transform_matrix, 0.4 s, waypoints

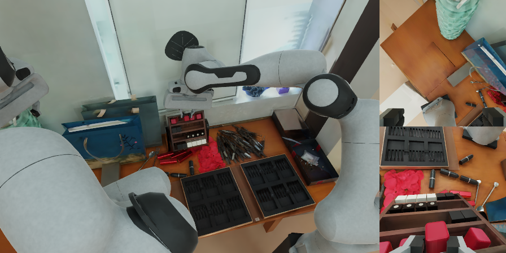R 454 188 195, -34 10 -94, -22 96 18, 19. L 102 562 507, 0 0 -100, 91 -41 0, 78. Camera -259 118 965, 65 5 -76, 8 -100 0
right matrix: -0.913 -0.224 -0.340 0.454 -0.270 0.958 0.096 0.188 0.304 0.180 -0.935 0.195; gripper: 0.019
left matrix: 0.410 0.912 -0.001 0.102 0.912 -0.410 0.000 0.562 -0.001 0.000 -1.000 0.507; gripper: 0.078

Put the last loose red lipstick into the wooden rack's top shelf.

right matrix: -0.914 -0.226 -0.338 0.451 -0.272 0.958 0.094 0.188 0.302 0.178 -0.937 0.196; gripper: 0.014
left matrix: 0.410 0.912 0.005 0.102 0.912 -0.410 -0.002 0.562 0.000 0.005 -1.000 0.507
